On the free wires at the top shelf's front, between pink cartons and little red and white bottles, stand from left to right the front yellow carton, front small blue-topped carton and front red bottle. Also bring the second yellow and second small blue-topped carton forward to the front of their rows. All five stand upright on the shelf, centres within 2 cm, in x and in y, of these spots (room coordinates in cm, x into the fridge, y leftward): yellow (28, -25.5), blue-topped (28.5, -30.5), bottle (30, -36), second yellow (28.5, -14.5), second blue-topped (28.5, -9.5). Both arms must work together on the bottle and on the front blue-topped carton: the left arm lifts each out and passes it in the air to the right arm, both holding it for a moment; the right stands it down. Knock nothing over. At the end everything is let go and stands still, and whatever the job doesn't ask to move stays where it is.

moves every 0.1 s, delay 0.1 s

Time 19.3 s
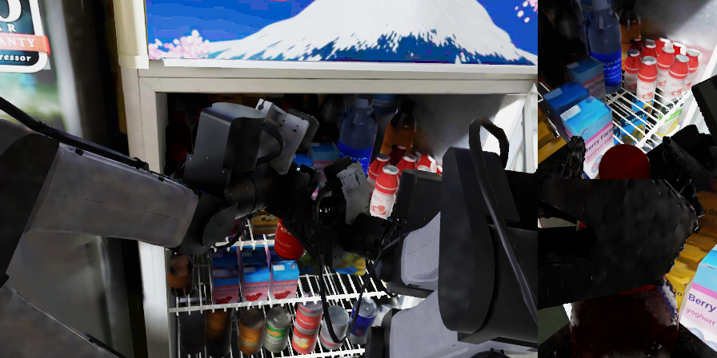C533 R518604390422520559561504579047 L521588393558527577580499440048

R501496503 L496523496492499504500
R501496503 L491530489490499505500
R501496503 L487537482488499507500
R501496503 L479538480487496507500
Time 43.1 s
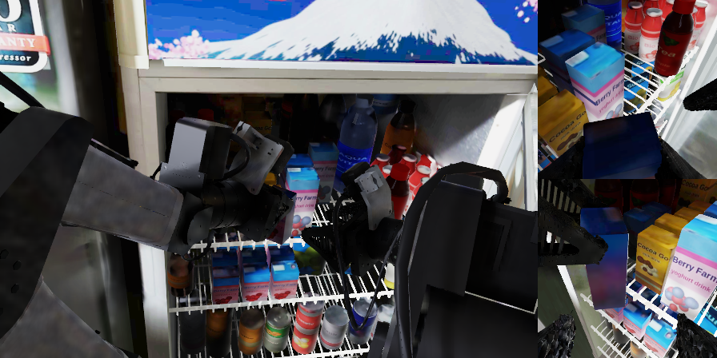C533 R526605385426532559562501578062 L514601392562540568575498434039

R497498501 L512497500500510500500
R497498500 L510497501500508500500
R497499500 L509498502500506500500
R497499499 L507498503500505500500
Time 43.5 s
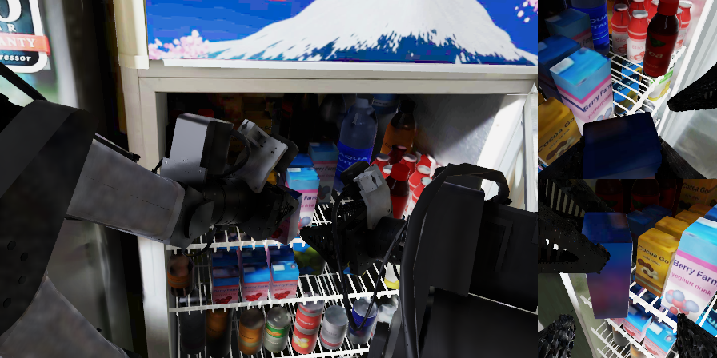C533 R526605386425531559562501578062 L516600391566539564570498429039

R497499499 L506498503500504500500
R497499499 L506498503500503500500
R497499499 L506498503500503500500
R497499499 L506498504500503500500
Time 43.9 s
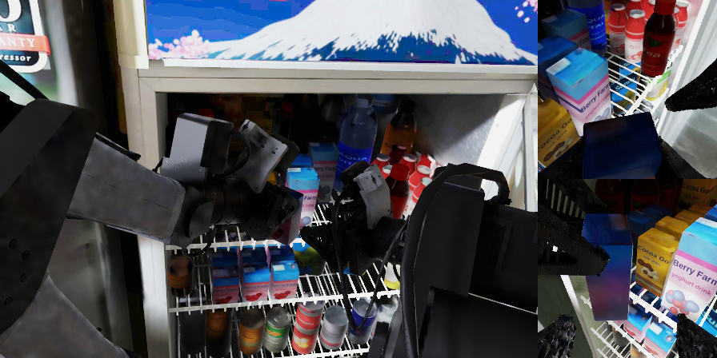C533 R526605386425531559562501578062 L516600391566540564570498428039

R497499499 L506498504500503500500
R498499500 L506498503500503500500
L506498503500503500500
L506498503500503500500
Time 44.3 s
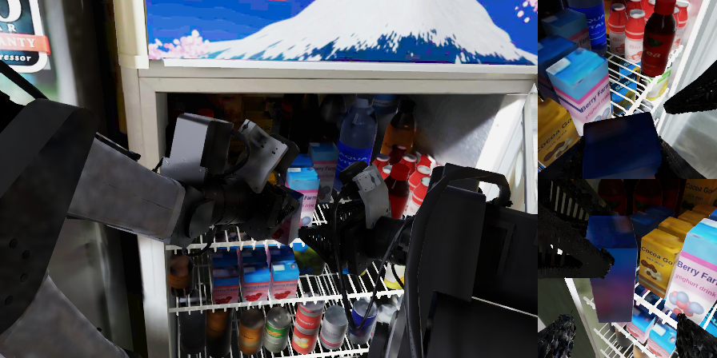C533 R525605385425531558561502579062 L516600391566540564570498428039

L506498503500503500500
L506498504500503500500
L505498503
L504499501
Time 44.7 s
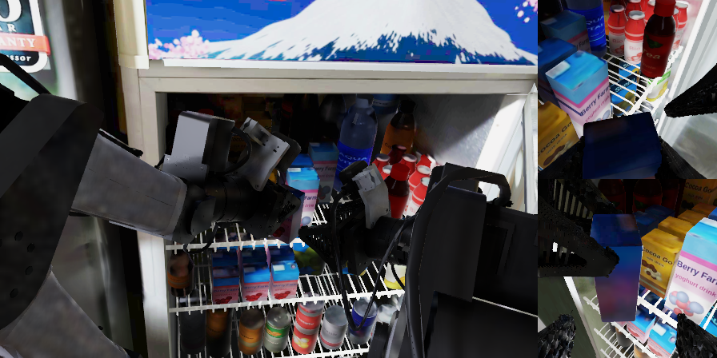C533 R525605385425531558562502579062 L516600392567540563569498428039

L503500500
L503500500
L502500500
L502500500
L502500500
L502500500
L502500500
L502500500
hold
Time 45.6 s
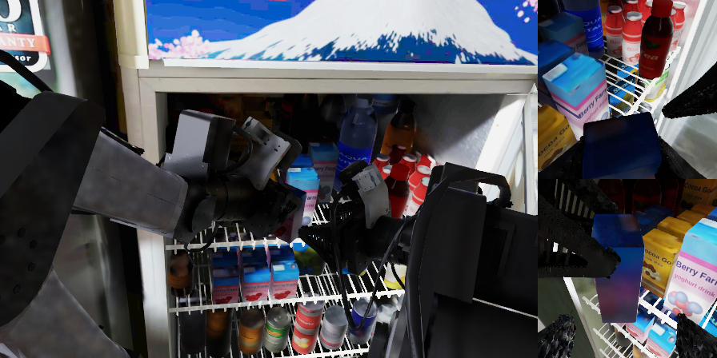C533 R525605385425531558562502579062 L517600392568539562568498427039

hold
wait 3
R497501501
R493501503
R487503507499499500500
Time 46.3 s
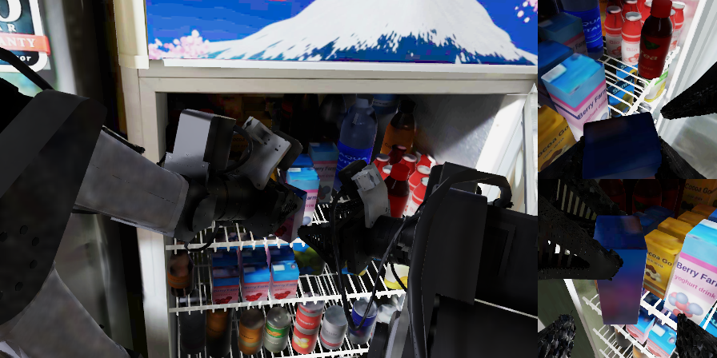C533 R525605386425531558561502579062 L517600392568540562568498427039

R486504510
R490503512
R494503513499503500500
R496504513499503500500
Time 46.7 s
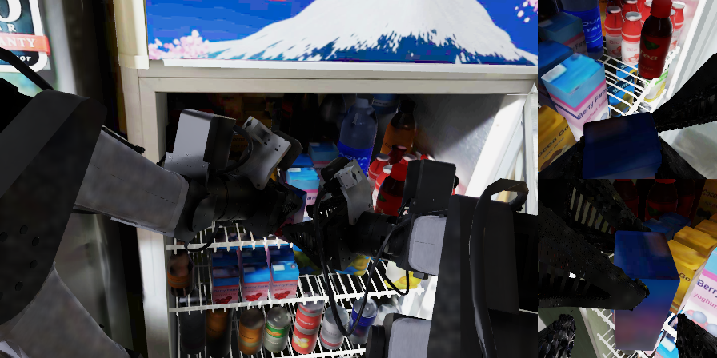C533 R519605387423531555558501581062 L517600392568540562568498427039

R495504511
R496504510
R498503508
R499502508500503500500
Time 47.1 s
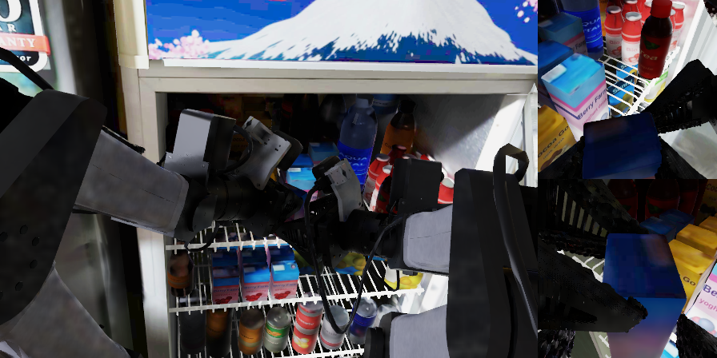C533 R517607389423532554558503581062 L517600392568539562568498427039

R498502508
R498502507
R500500506
R501499505502502500494
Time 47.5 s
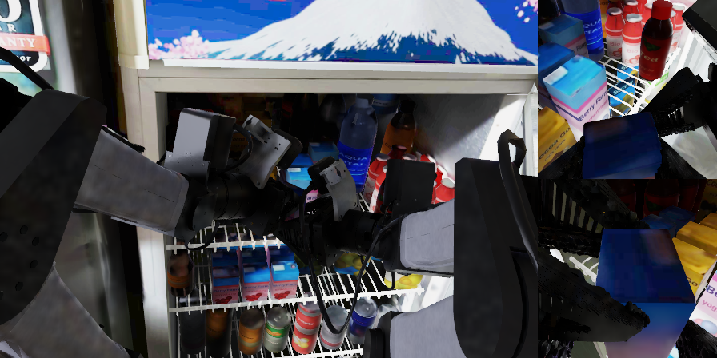C533 R516608390423533555559504580062 L517599392568539562568498427039

R501498505502501500494
R501498504502501500489
R501499504502501500489
R501499504502501500489
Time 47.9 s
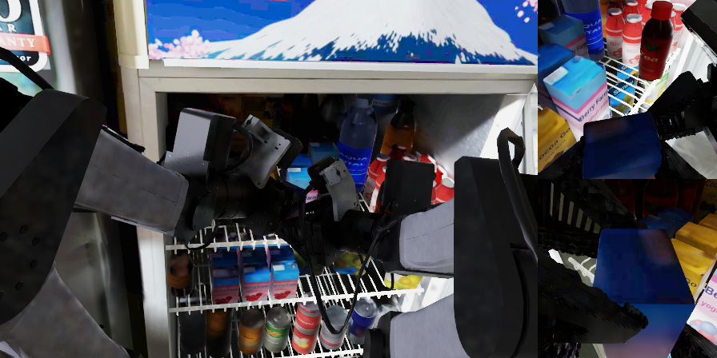C533 R516608390423533555560504580050 L517599392568539562568498427039

R501499504501501499489
R501499504501501499489
R502499503501501499489
R501499503501501500489
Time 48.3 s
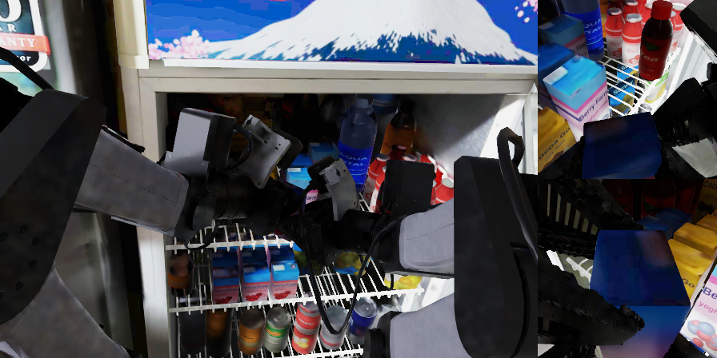C533 R516608391424533556560503580034 L517599392568539562568498427039

R500498502501500500489
R499498501501499501489
R499498501501499501489
R499497501501499501489
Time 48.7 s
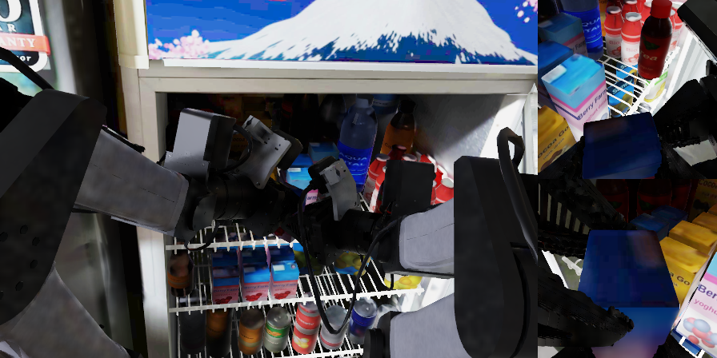C533 R516608391425533557561503579026 L517599392568540562568498427039

R499498501501499501494
R499498501501499501494
R499496501502499501494
R499495501502498501504
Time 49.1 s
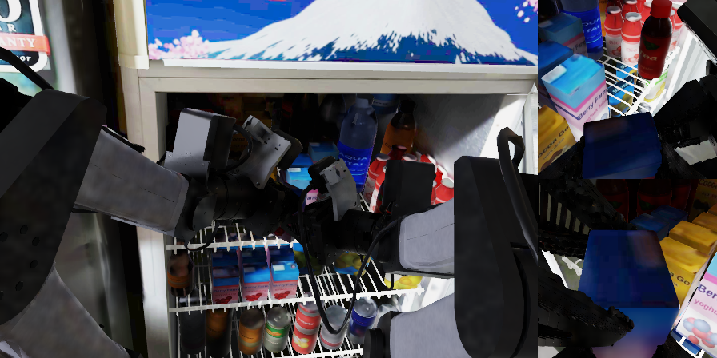C533 R516608391425533557561503579026 L517599392568540562568498427039

R499495501
R499495501
R499495501
R499495501
R498495501
R498495501
R498495500
R498495500
R498495500
R498495500
R498495500
R498495500
R498495500
R498495500 L498503500498500501500
R498495500 L497506500497500501500
R498495500 L498506500497500501514
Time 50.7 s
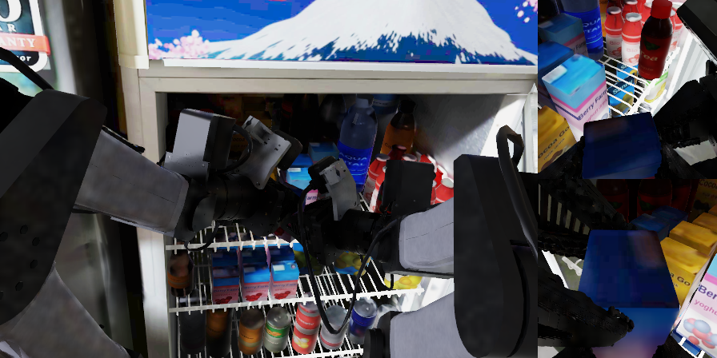C533 R516608391425533557561503579026 L517599392568539562568498427039

R498495500 L498506499497500501513
R498495501 L499506499497501501509
R500496502 L500508497496501502500
R500496502 L501508497496501502500
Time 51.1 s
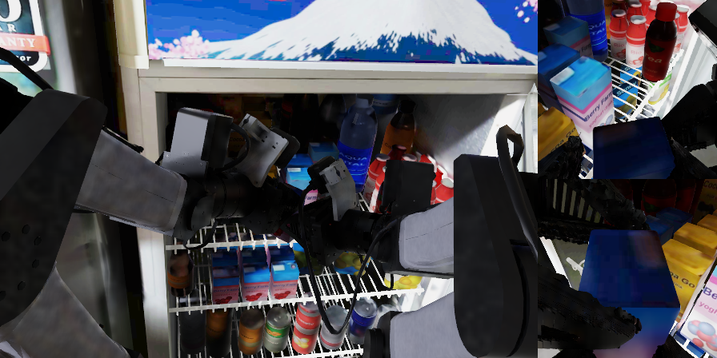C533 R516608390423532556560504580026 L516599393567539563569499428050

R500496503 L501508497496501502500
R501496503 L497510491496501502500
R501496503 L493512486495501502500
R501496503 L486511481495500502500
R501496504 L482509476494499502500
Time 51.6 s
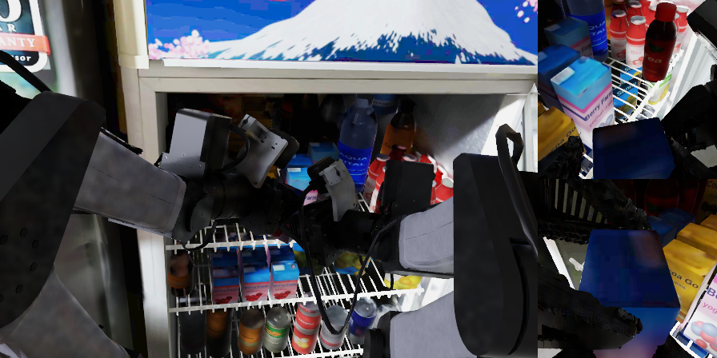C533 R515608390422532554559504581026 L515599392567538564569499428050

R508493507504505499500 L482506483496493501500
R514491510505507499500 L484502491498487500500
R525492512505512499500 L487506499498480500500
R533495514505516498500 L488508506498475499500
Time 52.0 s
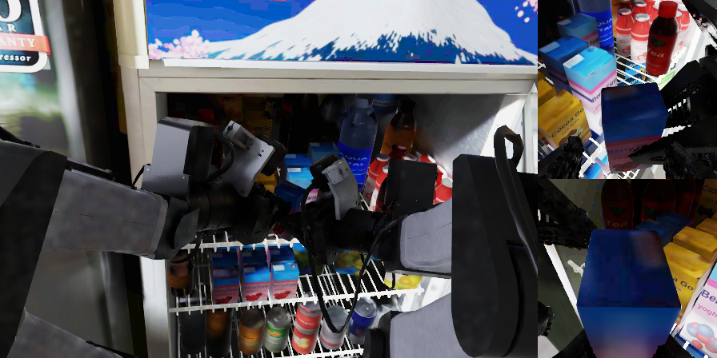C533 R517607391424531557560503580026 L511599388563537568573500432050

R540498515504519498500 L487508510498473499505
R544502515502521498500 L484507514499470499505
R535505510500518499500 L483504514499474499500
R535509510499519499500 L483504514500474499500
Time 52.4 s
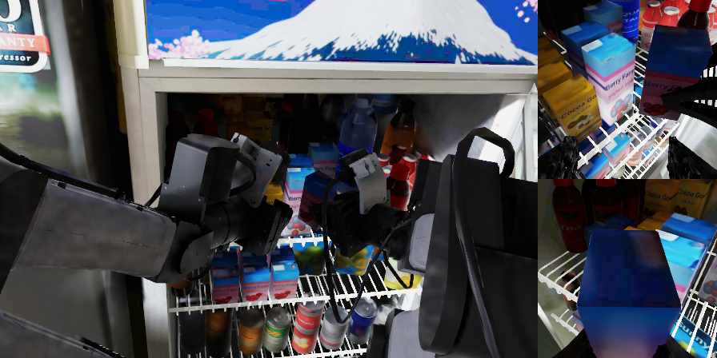C533 R529604396435528570573500568026 L511601388549538578584500446055

R539512512498522500500 L482504514500473499500
R535514510497520500500 L486503511500477499500
R539516512497523500500 L486498513502475497500
R542515515498526499500 L486490517504473496500
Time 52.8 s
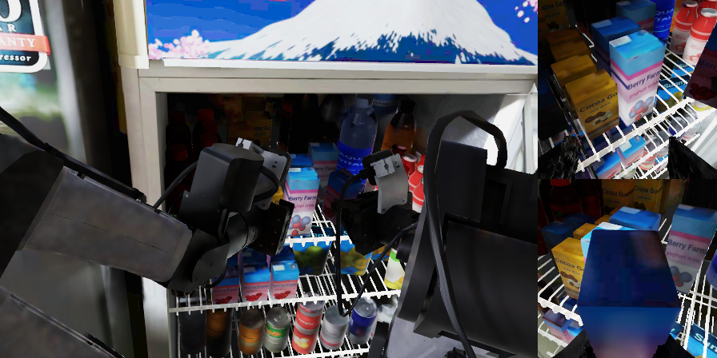C533 R537605399445527579582500557026 L509603391534538586593501463055

R543518519497530499500 L487491517504470496506
R540519521498531499500 L486490519504469496506
R534517521499530499500 L485488525505470496500
R529515520500529499500 L483489531505472496500
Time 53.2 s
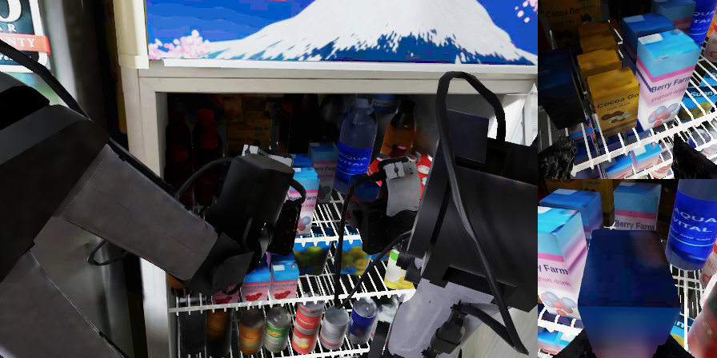C533 R546610404462531587592503539026 L508605394515538591599502483060

R525508515501525498500 L487491535504480497500
R523503510502522498500 L493491534503488498500
R521501506503518498500 L496491531503493498500
R516503502502515498500 L498491524502495499500
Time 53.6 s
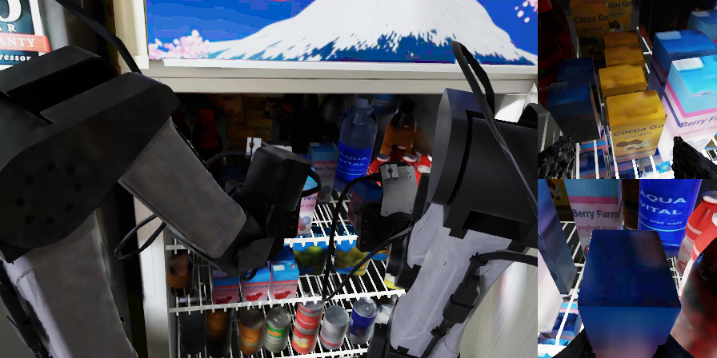C533 R549614409475533591597503525026 L506606402501537593600501499060

R514504499500512499500 L501493520502497499500
R512502498501510499500 L502494518
R511501497501509498500 L502495518
R511501497501509498500 L502496517
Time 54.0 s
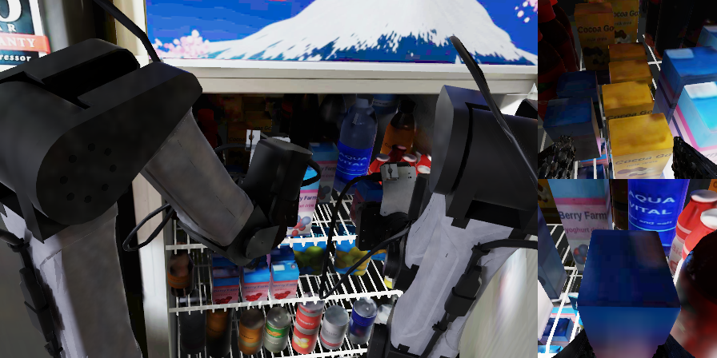C533 R550614410479532592598503521026 L506606407498535594600500502060

R510502497500508499500 L503495516500500501500
R509503497500508499500 L503495514
R509503496500508499500 L502496514
R509502497500508499500 L502499513
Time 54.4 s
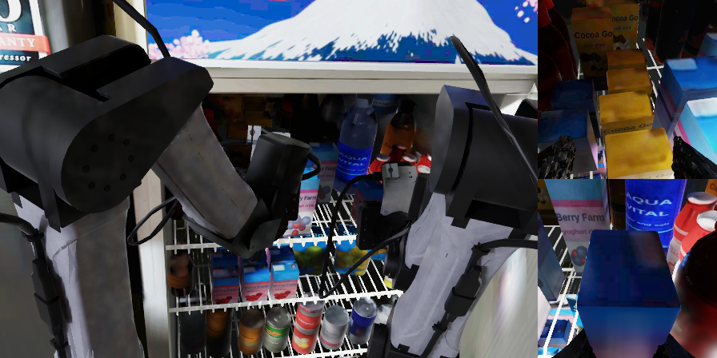C533 R551614410480532593598503521026 L506605411498535594600499502060

R509502497500508498500 L501499511
R509502496500507498500 L502497509
R509502496500507498500 L501495507
R509502496500507499500 L501495507
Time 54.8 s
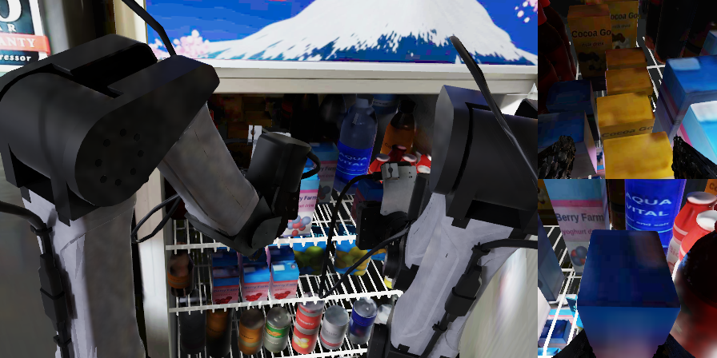C533 R551614410480532593598503520026 L506606412498536593600500502060

R509502496500508498500 L501496507
R510503496500508498500 L501496506
R509502496500508498500 L501496506
R509502496500507499500 L501496506
R509502496500507499500 L501496506
R509502496500507499500 L501496506
R510502496500508498500 L500497505
R510502496500508498500 L498501503
R509501497501507499500 L498504501497499502500
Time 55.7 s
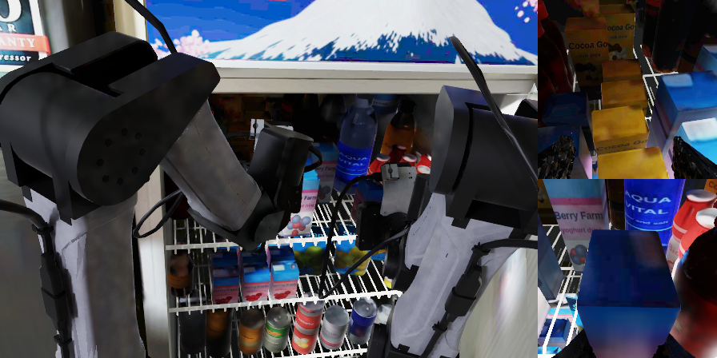C533 R551615410481533593598503520026 L507604414499534594600499502060

R508500498501506499500 L498505499497500502500
R507500498501506499500 L499505499497500502500
R507500498501506499500 L498506498497500502500
R507500498501506499500 L498506498497500502500
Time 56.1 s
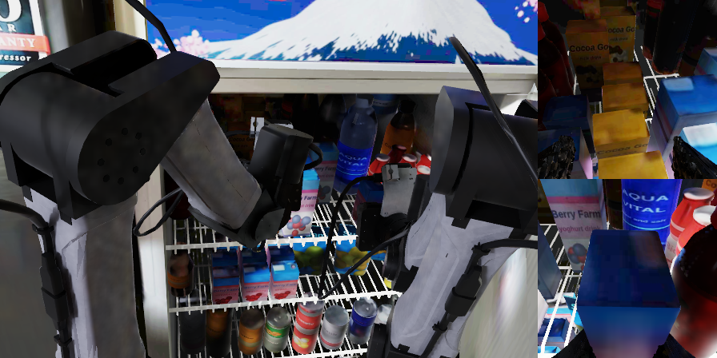C533 R551615410481533593598503519026 L507604414499534594600499502060

R507500498501505498500 L498506498497500502500
R507501498501505498500 L498506498497500502500
R507501498501505498500 L498506498497500502500
R507501498501505498500 L499505499
R507502497500505499500 L499503499
R507502497500505499500
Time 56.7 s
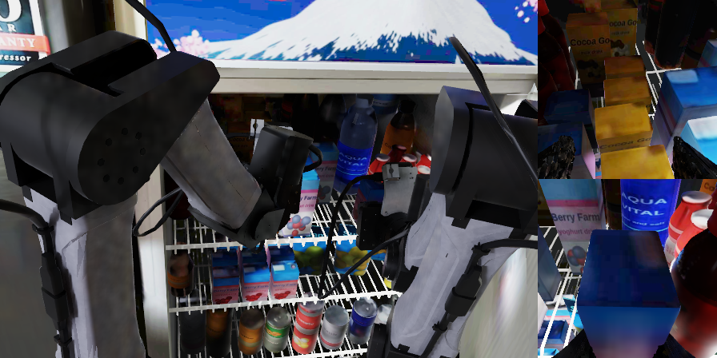C533 R551614410482532593598503518026 L507605414498536593600501502060

R506502498500505499500
R506501499500505499500
R506501499500505499500
R505501499500504499500
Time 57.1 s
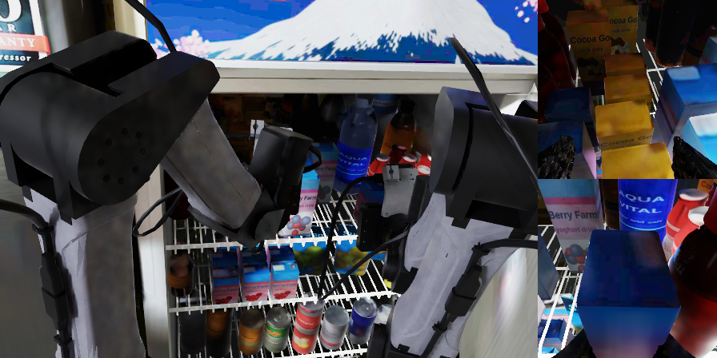C533 R552614410483532593598502517026 L506605413498536593600501502060

R504501499500504499500
R504501499500503499500
R504501498500503499500
R504501498500503499500
R504501499500503499500
R504501499500503499500
R504501498500503499500
R504501498500503499500
R504501498500503499500
R506498504502505499500 L502499500501499500500
R508494511504506498500 L504498500
R505499517503505498500 L507499500501498499500
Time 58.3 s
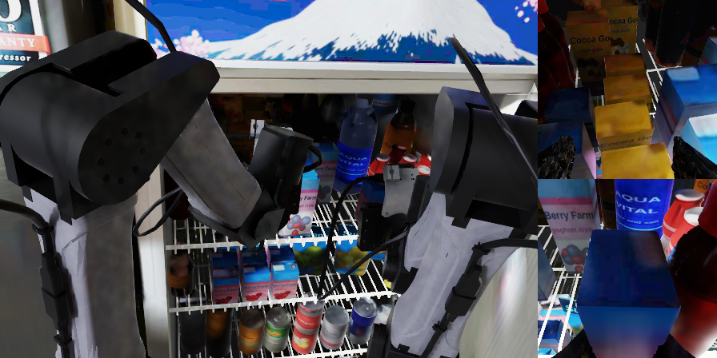C533 R553615410484532593599501516026 L507605414498536593600501502060

R503503522503504499500 L507502500501497499500
R502503525504504499500 L507504498501497499500
R503501526506504499500 L504506498500497499500
R504498522508504498500 L501503498501496499500
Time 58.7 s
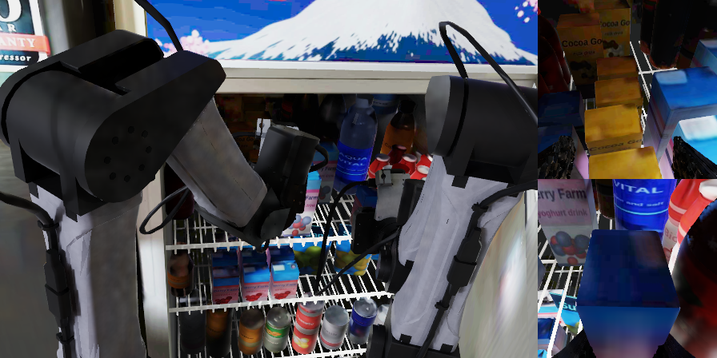C533 R551621413485536592599502515026 L509605414498536593600501501060

R505498518508504498500 L500501499501497498500
R505495514508503499500 L499506497500497499500
R505492512507503499500 L498511495500497499500
R505494509505503499500 L497519494499497500500
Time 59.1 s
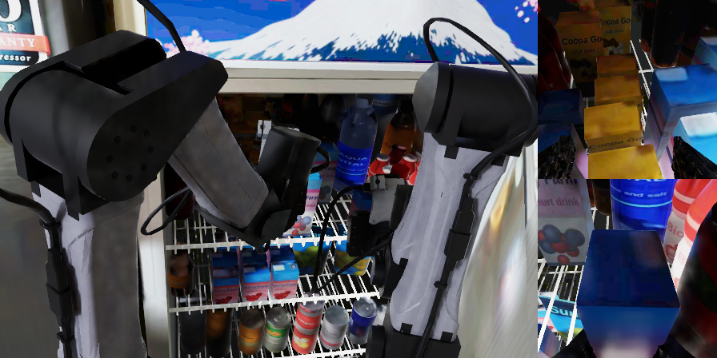C533 R551624416486534593599501514026 L509606414498536593600502502060

R504498507502503500500 L496524492499497500500
R504499506501503500500 L495527492
R504498506 L495526491
R504498506 L496523493501497499500
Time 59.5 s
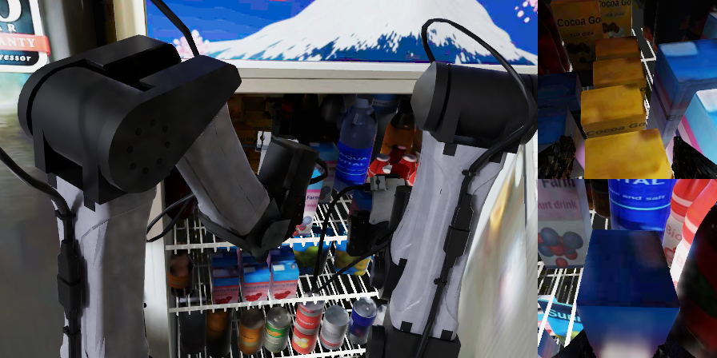C533 R552624417487533593599501514026 L508611413497538592600503502060

R504498506 L497519494502497498500
R504498506 L498515494502498498500
R504498506 L497512493502498498500
R504498506 L497508493502498498500
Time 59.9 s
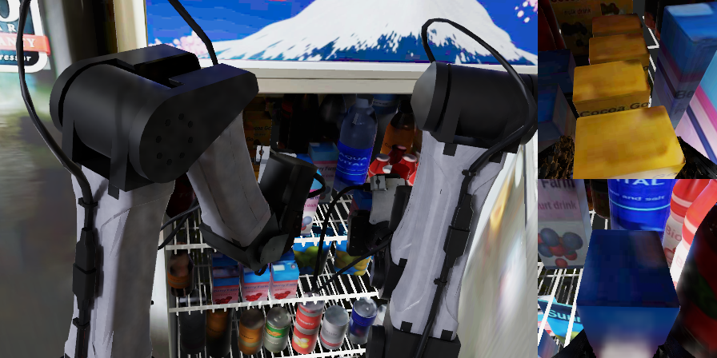C533 R552624417487533594599501514026 L508616413497538592600504502060

R503499504 L497507493501498498500
R502501502500501500514 L497507493501498499494
R502501501500501500513 L497507493501498499494
R502501501500501500508 L497507493500498499489
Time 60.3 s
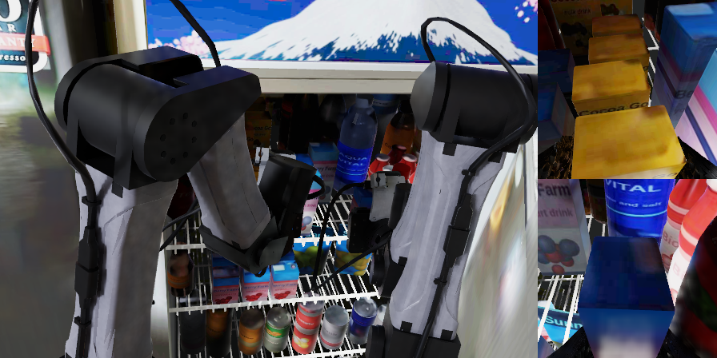C533 R552623418487531594599501513034 L508617414497537593600503502057

R502504499 L496507492500498499489
R502505498 L496507492500498499489
R502505498 L496508492500498499489
R502505498 L496507492500498499489
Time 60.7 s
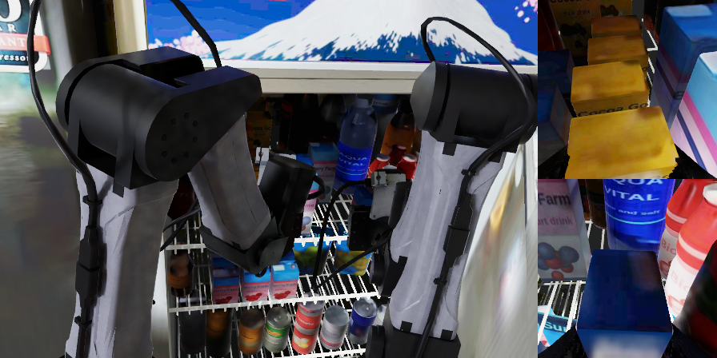C533 R552622419488530595599500513038 L508616414497537593600502502045

R502505498 L496507492500498499489
R502505498 L496508492500498499494
R501505498 L496508492500498499494
R500510488495500501500 L496502493500498499494
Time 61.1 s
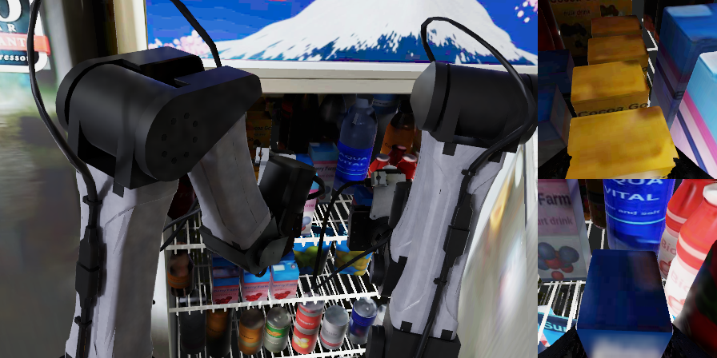C533 R552622419488530595599500513038 L508616414497537593600502502044

R498514479491499502500 L496496493500498499504
R498507472491498502500 L495492490
R498498469492498501500 L495488487
R501485470494498500500 L495485479
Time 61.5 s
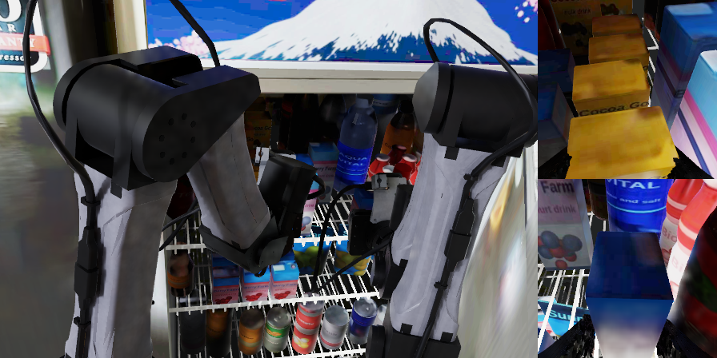C533 R552621415488532594599501512038 L508616413497538592600503502044

R499483469492497500500 L496482472502498498500
R503487467488497500500 L498486467502497498500
R506495465483498501500 L499489467502496498500
R505508469480498502500 L498493472502495499500
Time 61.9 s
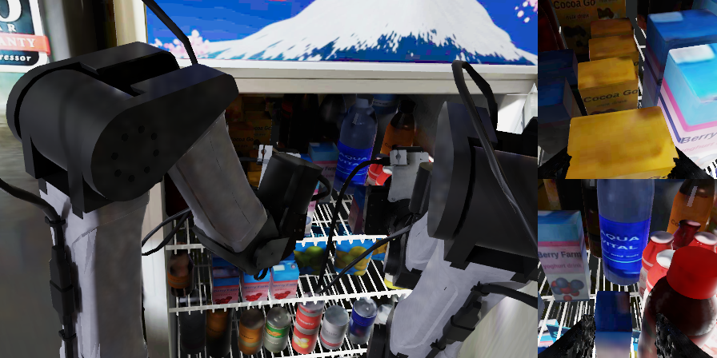C533 R556604410492524597600498509038 L510612406500539592600503499044

R509514468480498503507 L506492479503494498500
R514518465480499504507 L514490484504493497500
R513517467483499504500 L516488489505493496500
R511512470487498504511 L524486496505493496500
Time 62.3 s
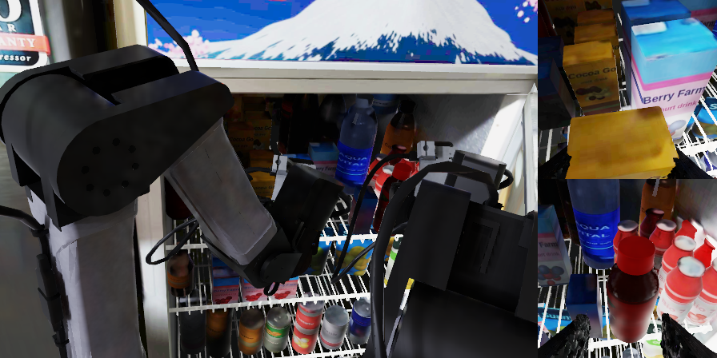C533 R565601402499534594600499502044 L515612400500539592600505498044

R511511473490497503511 L529489500504492497500
R510510477493497503506 L527495500503493498500
R503507483495495502505 L524499500502493499500
R496504489497493502505 L517501502502493499500
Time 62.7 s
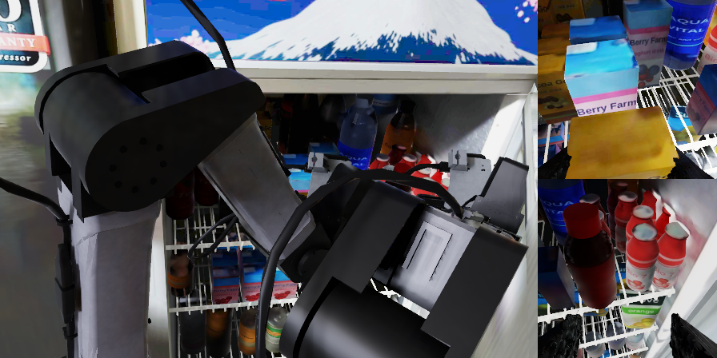C533 R573603395505542591600501495056 L527609400501537593600502498044

R495502492498494501500 L515501504502493499500
R495501493499494501500 L512499503503494499500
R493502495499494501500 L509499503503495499500
R492501496499494502500 L506499503503495499500
